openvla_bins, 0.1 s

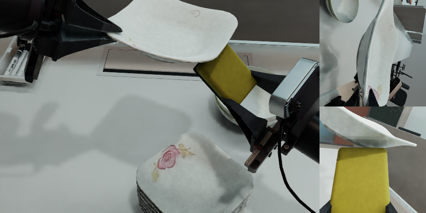R 113 -25 501, -74 -54 41, 65 -72 23, 47. L -63 -92 446, 85 12 51, 41 -76 -50, 9. Camera 609, 0 -68 -74

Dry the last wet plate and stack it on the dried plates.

128 127 128 125 124 128 7 128 128 128 128 128 128 0
